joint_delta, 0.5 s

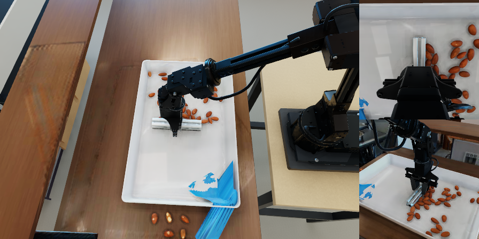R joints -1 17 14 0 57 0, 338 -6 26, 1 1 -100, -1 -100 -1, 20. Camera 320 241 541, 2 -44 -90, -100 -4 0

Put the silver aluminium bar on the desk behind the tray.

R539477458497568539488
